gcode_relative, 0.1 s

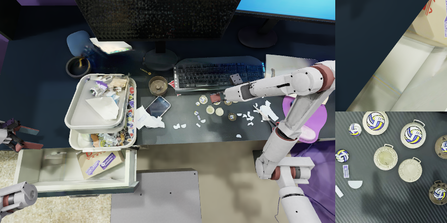R 546 -278 159, 28 6 -96, 24 -97 1, 78. L 417 419 67, -15 -47 -87, -68 -59 43, 78. Camera 347 -52 704, 25 -4 -97, -4 -100 3

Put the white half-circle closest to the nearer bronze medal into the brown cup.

T2 G91 G1 X-8.4 Y0.5 Z2.9 A-4.7 B-1.8 C-3.8 S77.5
